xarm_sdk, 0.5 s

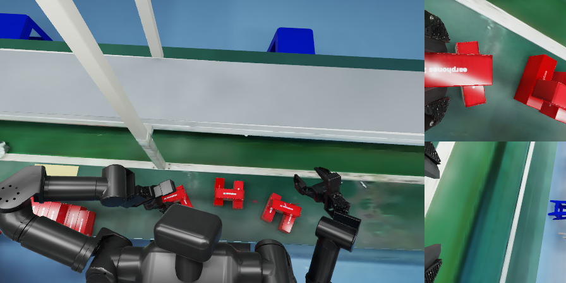R 382 -439 159, 77 31 -56, 37 -93 0, 82. L 236 125 127, 14 -38 -91, -93 -37 1, 40. Camera 71 -46 1277, 35 1 -94, 5 -100 1
right.set_servo_cartesian([381.8, -438.9, 158.7, 179.5, -55.7, 22.4])
right.set_gripper_position(850)
left.set_servo_cartesian([236.4, 124.9, 126.9, 179.5, -24.3, -68.2])
left.set_gripper_position(410)

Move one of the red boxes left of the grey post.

left.set_servo_cartesian([243.6, 138.1, 131.7, 179.9, -24.6, -67.0])
left.set_gripper_position(267)
